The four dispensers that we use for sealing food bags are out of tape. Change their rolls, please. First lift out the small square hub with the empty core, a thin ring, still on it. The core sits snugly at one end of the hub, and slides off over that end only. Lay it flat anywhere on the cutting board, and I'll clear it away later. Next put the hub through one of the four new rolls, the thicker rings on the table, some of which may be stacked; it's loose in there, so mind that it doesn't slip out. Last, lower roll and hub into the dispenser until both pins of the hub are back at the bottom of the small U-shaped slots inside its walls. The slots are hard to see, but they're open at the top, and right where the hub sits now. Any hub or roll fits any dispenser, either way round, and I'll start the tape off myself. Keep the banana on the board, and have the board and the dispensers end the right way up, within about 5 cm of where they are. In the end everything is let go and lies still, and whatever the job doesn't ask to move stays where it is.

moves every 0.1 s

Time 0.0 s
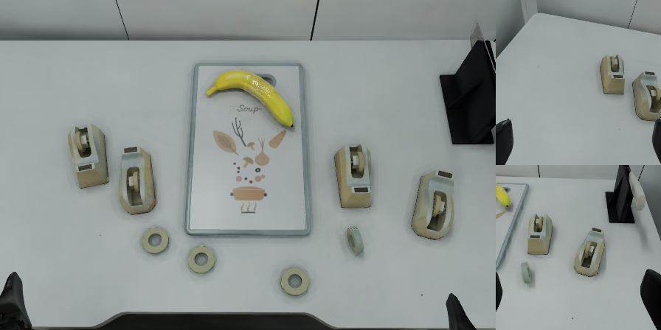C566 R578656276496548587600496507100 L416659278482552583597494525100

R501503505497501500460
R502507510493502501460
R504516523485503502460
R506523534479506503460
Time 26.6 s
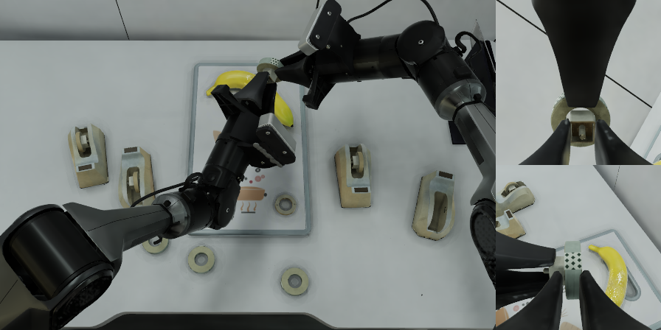C566 R514664365424558528535501594011 L509667360537500593554581478017

R499500496
R498500495
R497499495
R498499496
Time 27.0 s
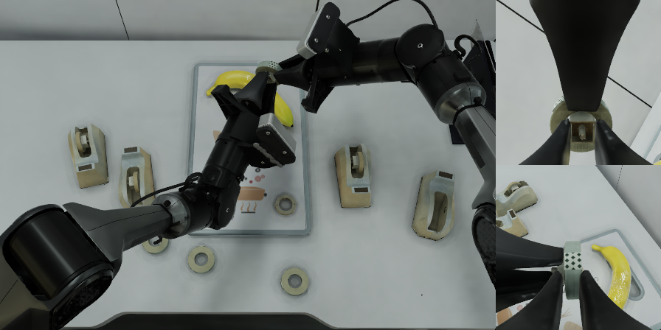C566 R513664364424558527535501594011 L509667360537500593554581478017

R499500498
hold
hold
hold
L500500500500500500517
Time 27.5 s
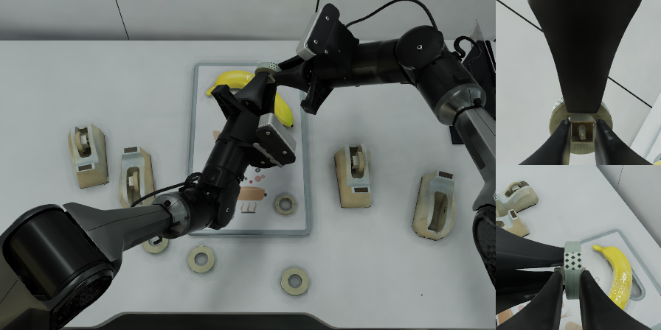C566 R513664363424558528535501594011 L509667360537500593554581478018

L500500500500500500517
L500500500500500500513
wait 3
R502500505 L497500493
R503499509 L494500486
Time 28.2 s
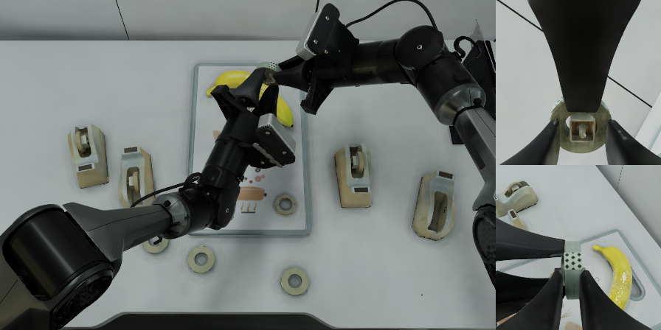C566 R513664364424558528535501594011 L508667360536500593554581479032

R511501512499503498490 L487507473495505507534
R518504514498506495490 L483512462491511513534
R538512508494515489490 L482521458485518522520
R553518502491523484490 L481530458480523528500
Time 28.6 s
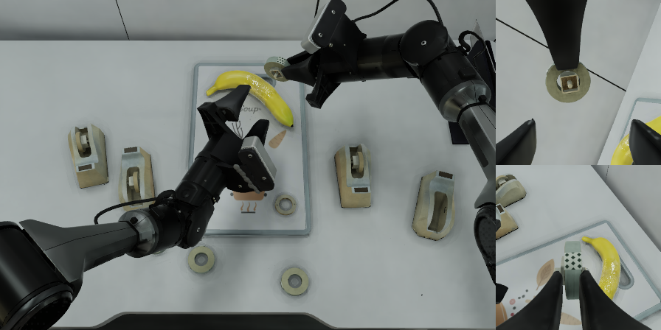C566 R519665366430564532542501591011 L503671349547516587538585464066

R567522490487531481490 L480537459477524534500
R574525481485536480490 L480540457477523537500
R577528472484538482490 L479542455478521539500
R577529467484539484490 L478542453479518541500
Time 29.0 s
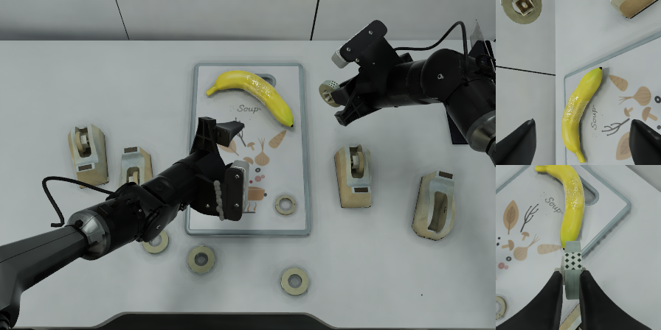C566 R541673357459582540572503569011 L496682336552555565492579439066

R576531462483540487490 L477541453481515543500
R575531459482541489490 L478537453484512544500
R572531456482542491490 L478536452488509546500
R570531453481543493490 L477535452491508547500
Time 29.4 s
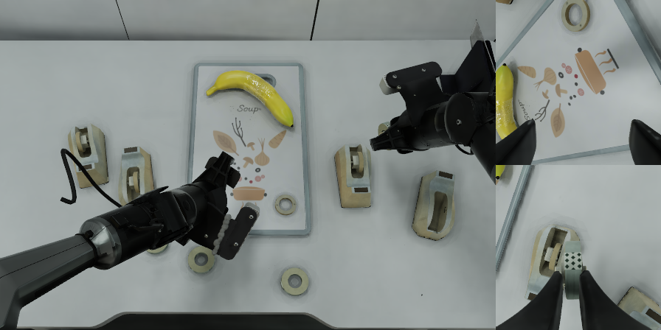C566 R564683342486593534595504530011 L491694321526584547449553432066

R565530450481542495490 L476537451493506548500
R561529450481541497490 L475538450495505549500
R549524458484535499490 L476533455498504545500
R539519465487529500490 L478526461500503539500
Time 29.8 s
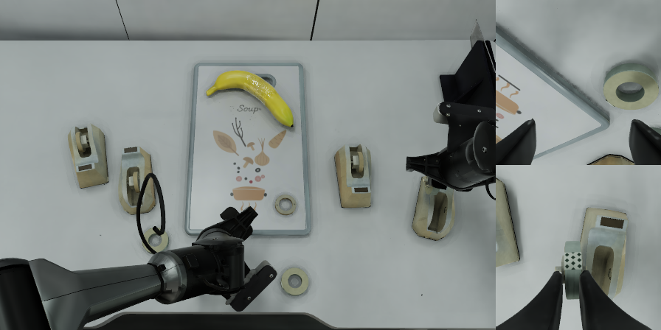C566 R581692327499598519599504487011 L486706305485590542426518435066

R527512476492519500490 L482516473501502528500
R519508484494512499490 L486509482501501520500
R512504491496507498490 L490503491501500512500
R509502494497504498490 L492500496501500507500
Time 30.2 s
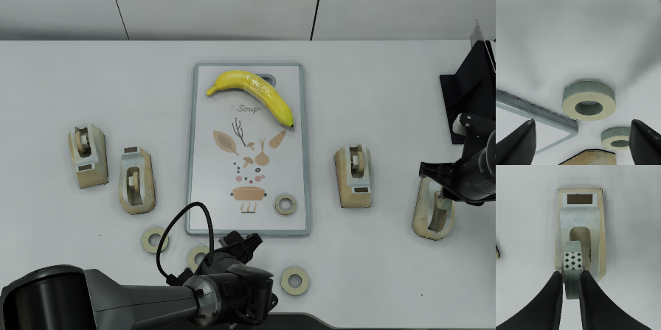C566 R585694322500599514597504474011 L484710300470585543423504436066

R507502495498502498490 L493499499501500504500
R507502495498501498490 L494499499501500504500
R507502496498501498490 L494499499500500504500
R507502497 L494499499500500504500
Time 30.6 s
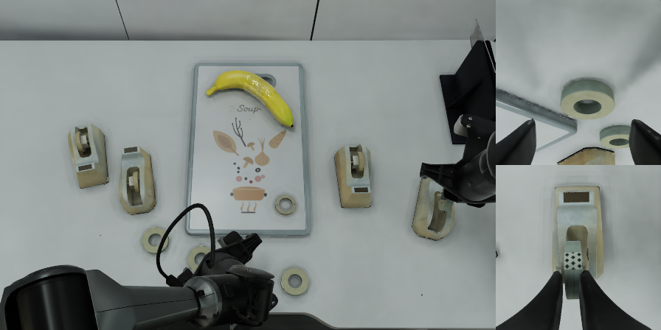C566 R586694322500599514596503474011 L484710300469585543423504436066

R505501497 L495499499500501503500
R503501498 L497500499
R502501499 L498500499
L498500499
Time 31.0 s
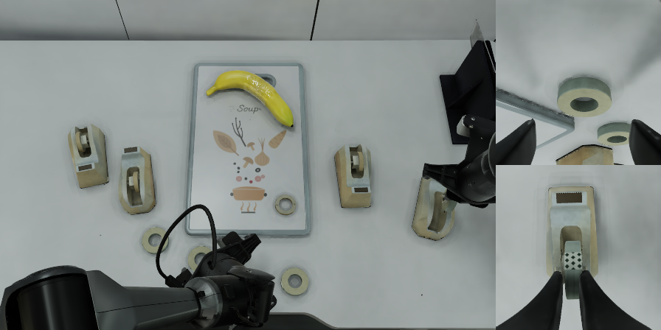C566 R587694322502599513596502473011 L483709300467584543423503436066

hold
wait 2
R498503498 L497505501
R495506495 L497509503
R496511495 L496515505
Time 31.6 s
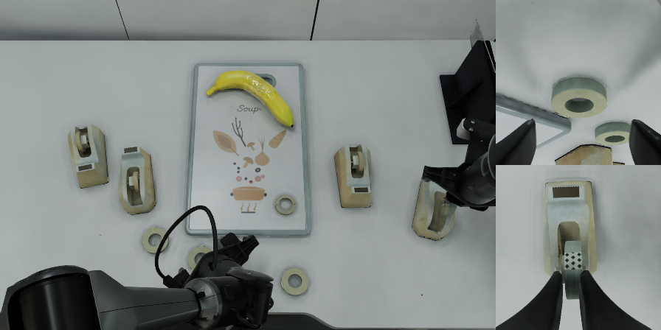C566 R587695320502599511596501472011 L482711300466583544422501437066

R496514498 L496520507
R498513502 L496520508
R499513503 L497517507
R500512503 L500511505
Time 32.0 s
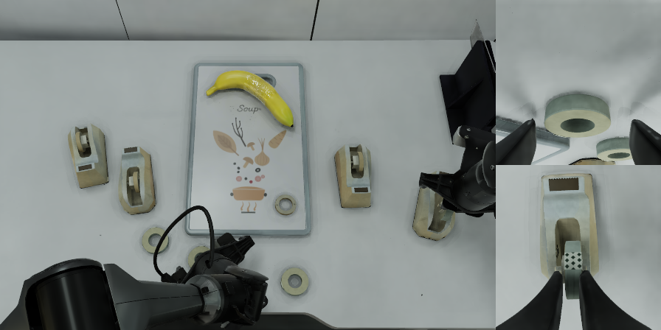C566 R587699319502599511596501472011 L480716302466583544422501438066

R500512502 L501506503
R499513503 L501503502
R500514503 L501503501
R500514504 L501502501
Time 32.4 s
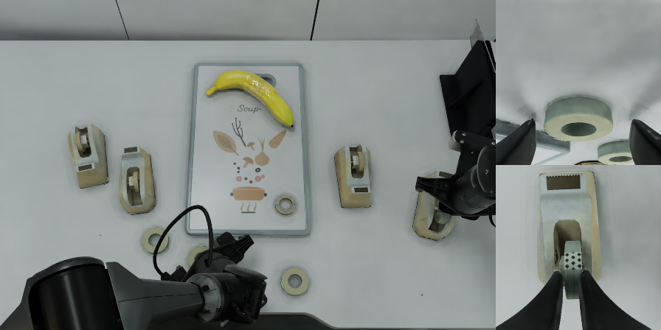C566 R587703319502599511596501472011 L480717302466583544422501438066

R500514504 L502502501
R499511502 L502502500500498499460
R499510501 L501501500500499500460
R499506499 L501501500500499500460
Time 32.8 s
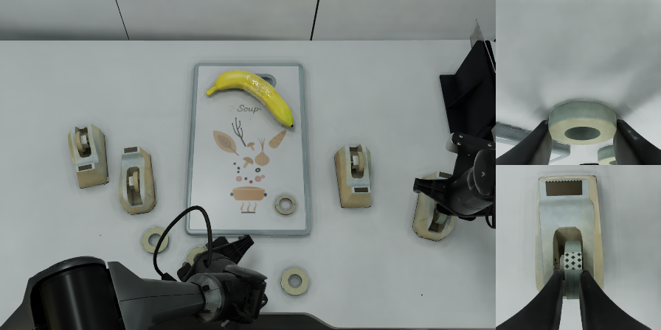C566 R587705320502599512596501473011 L480717302467584544422502437043

R499503500 L501500500500499500460
R499502500 L501500500500499500460
R499502500 L501500500500500500460
R499502500
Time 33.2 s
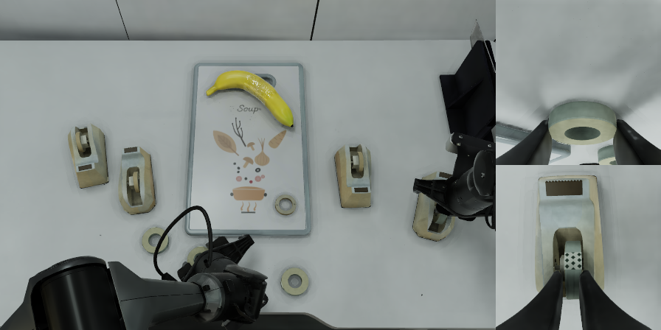C566 R587705320502599512596501473011 L480717302466583544422502437043

hold
hold
hold
hold
R500500500499499500516
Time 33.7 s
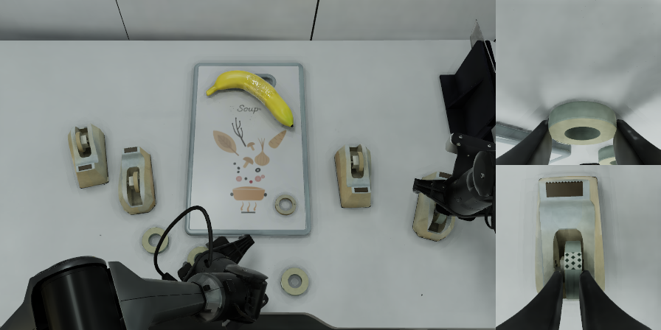C566 R587706320502599513596501473012 L480717302466583544422502437043

R500500500499499500516
R500500500500500500512
hold
hold
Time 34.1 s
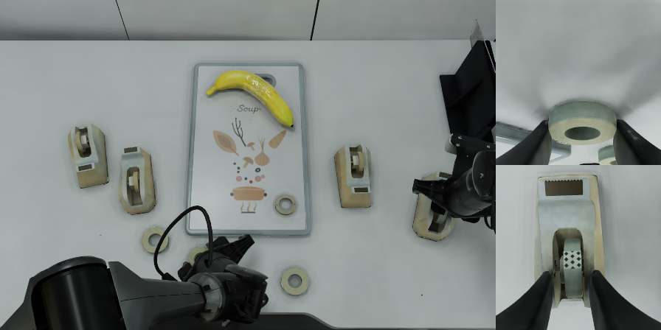C566 R587706320502599512596501473026 L480717302466583544422502437043

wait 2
R500493501 L500493500500500499490
R500486502 L501487501
R487479512500496501500 L505485502502501488490
R475474523500492501500 L509484504503503477490
R455479536500487501500 L515488505502504465490
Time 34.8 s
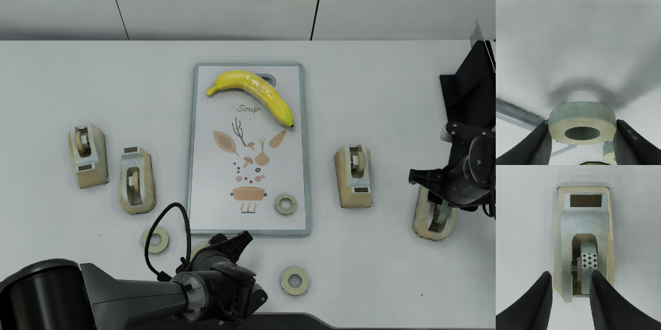C566 R583700324502599512598501478026 L482714302480587544423514438043

R441487542499484501500 L520491506501505459490
R436495542499484501500 L526491506497504456490
R437499540500485501500 L531489505493504455490
R450500531500488501492 L536487505487504456490
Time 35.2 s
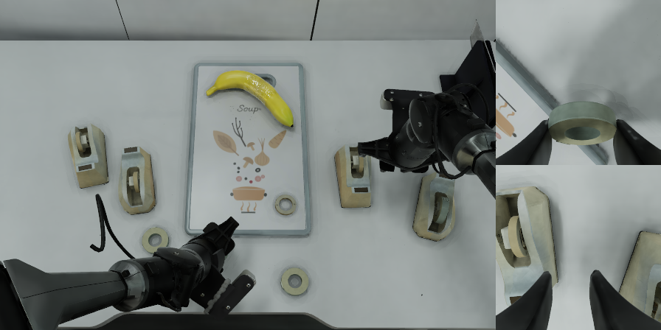C566 R563699339500599512600501498024 L488712306523589541435545438043

R461501523500491501492 L539486504482504458490
R475500514500495501500 L543485505477502460490
R485499510 L544487504472501462490
R491498506 L550489505470498463490
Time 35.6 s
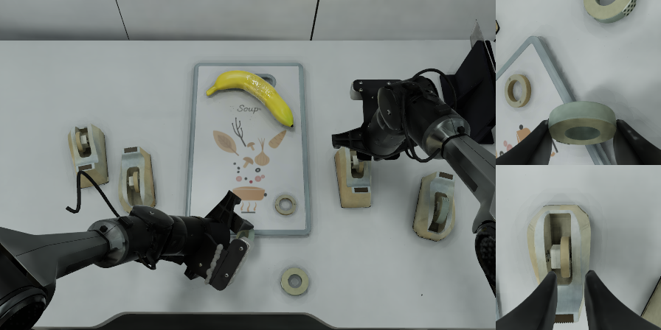C566 R555700343499599511600501505018 L500709309559578520457551425043

R495498504 L555489506470495464490
R497498502 L563489504470488467490
R497498502 L568490503470481469490
R497498502 L573494501470473476490
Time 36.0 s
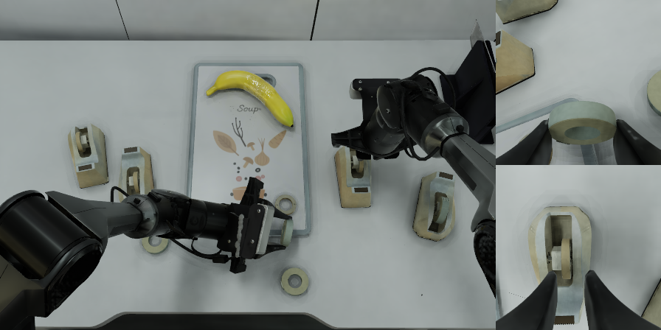C566 R555700344499599511600501505018 L520709311581559508485533407043

R497498502 L575498499470469482490
R497498502 L566502498474471489490
R498499501 L554505500478473494490
L535505501484480498490
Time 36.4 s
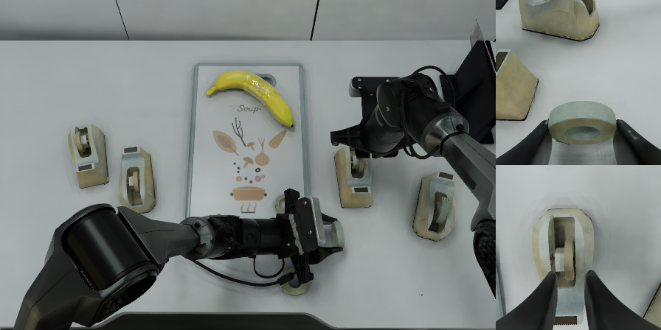C566 R555699344498599512600501504018 L540712311582554519518508402043

L522504501489486499490
L511500501494493499490
L506497500497497499490
L504496499
